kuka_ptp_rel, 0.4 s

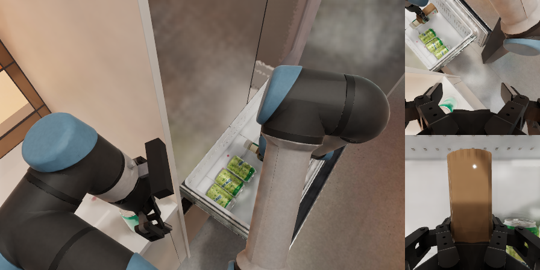R joints -215 -43 111 -155 -97 114, 503 -478 96, -12 -7 -99, -51 86 0, 48. L joints -232 -112 116 -108 -106 46, 286 -14 577, -9 -33 -94, -98 18 3, 84. Camera 70 -8 1152, 50 -21 -84, -39 -92 0

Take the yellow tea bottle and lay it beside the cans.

R: PTP_REL {A1 0.03, A2 3.19, A3 -0.78, A4 -2.41, A5 0.00, A6 0.03}
R: GRIP(24.7)
L: GRIP(84.5)
